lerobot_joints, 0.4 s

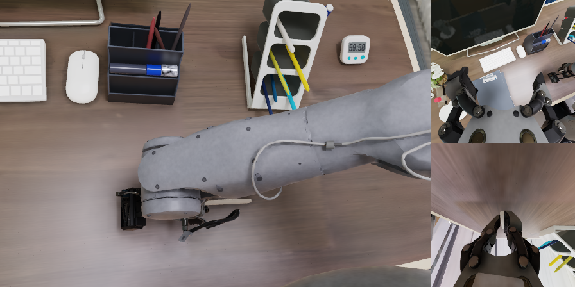R joints -2 -107 -41 -72 4 5 73, 266 27 28, -1 -33 -94, 100 -4 0, 8. L joints 101 -53 -145 -121 12 -32 -80, 357 450 368, 77 -29 -57, -37 -93 -3, 121. Camera 155 185 802, 27 -24 -93, -12 -97 22
{"right_j1.pos": -1.9, "right_j2.pos": -106.9, "right_j3.pos": -40.7, "right_j4.pos": -71.8, "right_j5.pos": 3.7, "right_j6.pos": 5.3, "right_j7.pos": 72.5, "right_grip.pos": 6, "left_j1.pos": 100.8, "left_j2.pos": -52.7, "left_j3.pos": -145.0, "left_j4.pos": -120.9, "left_j5.pos": 11.9, "left_j6.pos": -31.8, "left_j7.pos": -80.1, "left_grip.pos": 100}

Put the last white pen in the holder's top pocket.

{"right_j1.pos": 7.1, "right_j2.pos": -98.4, "right_j3.pos": -36.6, "right_j4.pos": -88.4, "right_j5.pos": -0.5, "right_j6.pos": 7.6, "right_j7.pos": 69.8, "right_grip.pos": 0, "left_j1.pos": 100.8, "left_j2.pos": -52.7, "left_j3.pos": -145.0, "left_j4.pos": -120.9, "left_j5.pos": 11.9, "left_j6.pos": -31.8, "left_j7.pos": -80.1, "left_grip.pos": 100}
